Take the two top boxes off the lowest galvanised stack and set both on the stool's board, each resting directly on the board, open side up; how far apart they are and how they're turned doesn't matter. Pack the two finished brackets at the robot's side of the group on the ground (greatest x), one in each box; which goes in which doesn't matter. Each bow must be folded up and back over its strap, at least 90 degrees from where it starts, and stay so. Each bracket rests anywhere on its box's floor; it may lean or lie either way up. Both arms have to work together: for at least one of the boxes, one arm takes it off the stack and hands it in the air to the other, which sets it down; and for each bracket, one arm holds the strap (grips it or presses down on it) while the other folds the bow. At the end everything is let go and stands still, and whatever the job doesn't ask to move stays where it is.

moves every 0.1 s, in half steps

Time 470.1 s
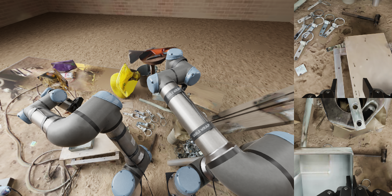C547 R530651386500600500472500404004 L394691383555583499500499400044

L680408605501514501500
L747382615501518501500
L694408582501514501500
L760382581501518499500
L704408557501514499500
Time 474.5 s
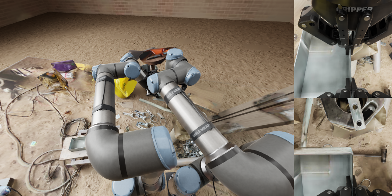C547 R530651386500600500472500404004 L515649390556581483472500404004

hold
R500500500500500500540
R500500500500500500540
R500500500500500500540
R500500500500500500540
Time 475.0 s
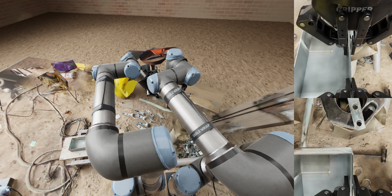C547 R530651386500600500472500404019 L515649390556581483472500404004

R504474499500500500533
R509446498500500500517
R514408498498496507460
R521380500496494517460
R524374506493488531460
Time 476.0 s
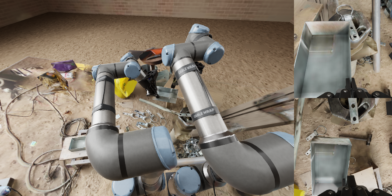C547 R535624388472596493483488402001 L515649390556581483472500404004

R513436512494488535500
R509460508496492522500
R504478504498496513500
R503490503500498506500
R501496501
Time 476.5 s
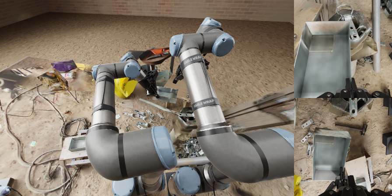C547 R536617389461592490489485402000 L515649390556581483472500404004

hold
hold
L486508505
L450532516500496503496
L392566529501490504496
L325606535501484504496
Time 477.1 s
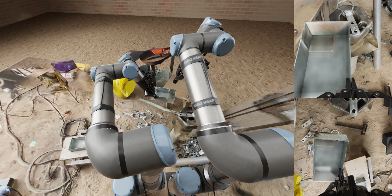C547 R536617389461592490489485402000 L509653392556581484473500404004

L257646532500478506496
L293624521501482504496
L252650502500478503496
L316612492500484503496
L272642467500478503496
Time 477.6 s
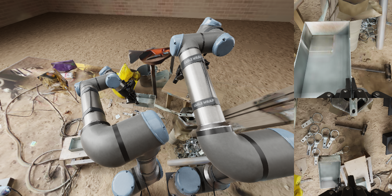C547 R536617389461592490489485402000 L476672395556583490483500401004

L326608467500484503496
L280640434499478501496
L333608442499484501496
L296640403500478500496
L347608419500484500496
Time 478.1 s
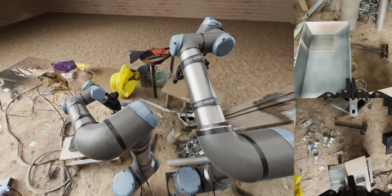C547 R536617389461592490489485402000 L447691387555583496493499400004

L321634381499480499496
L315650344500476497496
L352622367499480499496
L359630342499478496496
L379626332500478494496
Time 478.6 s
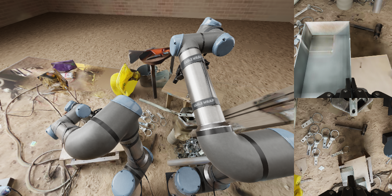C547 R536617389461592490489485402000 L422711368556583502504499400004

L396622327500478494496
L418608340500480494496
L446582374502486496496
L469554415500490497496
L484532450
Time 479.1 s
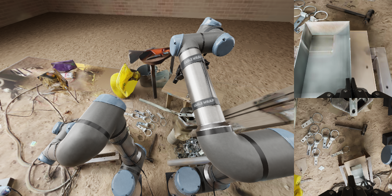C547 R536617389461592490489485402000 L410725348558581507513499401004

L493516474
L496508487
L500504494
L502502496
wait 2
L501508499
L501516499
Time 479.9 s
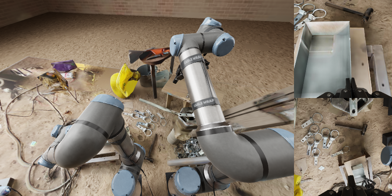C547 R536617389461592490489485402000 L409727345558581508514499401004

L501522499
L501524499
L501522499
L500518500
L500512500500500500531
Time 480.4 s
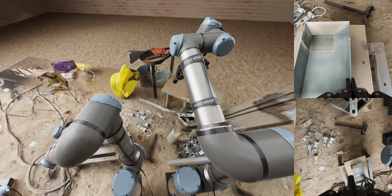C547 R536617389461592490489485402000 L409730345558581508514499401004

L500506500500500500531
L501504499500500500531
L501502499500500500531
L499476499500500500526
L493452498500500500510
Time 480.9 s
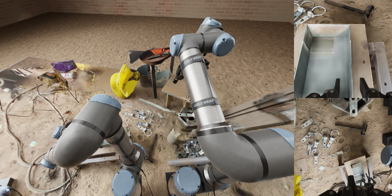C547 R536617389461592490489485402000 L409730345558581508514499401035

L497412505501506501500
L499378511503512506500
L520380528505524512500
L540390542506536516500
L556406554509546519500
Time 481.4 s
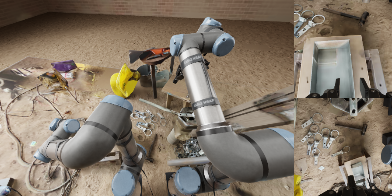C547 R536617389461592490489485402000 L411715347555583504506501400035

L567418563510552523500
L573426566511554525500
L575430569511556525500
L577432571511556525500
L577432571511556525500
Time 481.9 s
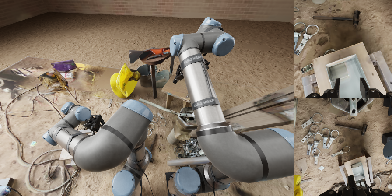C547 R536617389461592490489485402000 L421704357544589495477506403035

L577432571511556525500
L577432571511556525500
L575432572513556526500
L575432572513556526500
L569440565510550523500
